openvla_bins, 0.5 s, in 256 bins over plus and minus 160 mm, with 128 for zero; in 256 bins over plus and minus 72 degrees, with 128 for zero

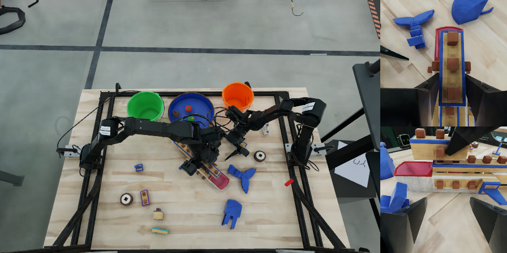R 141 123 1019, -63 77 11, -72 -63 28, 62. L 71 162 949, 38 68 63, -68 66 -31, 31. Camera 1021, -2 -43 -90

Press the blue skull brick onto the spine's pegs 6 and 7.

128 128 128 128 128 128 200 125 131 134 128 127 129 48
